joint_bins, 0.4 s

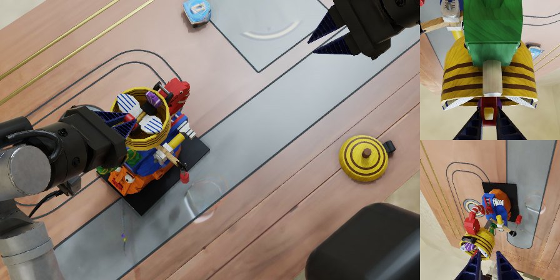R joints -91 -96 38 -93 -121 89 35, 396 -246 364, 40 37 -84, -91 7 -40, 17. L joints -86 47 -31 -54 105 88 -39, 524 56 258, 12 -71 -70, 99 17 -1, 15. Camera 142 183 1201, 26 -21 -94, -63 -78 0

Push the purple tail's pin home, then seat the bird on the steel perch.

128 128 128 128 128 128 128 39 128 125 127 135 128 130 136 0
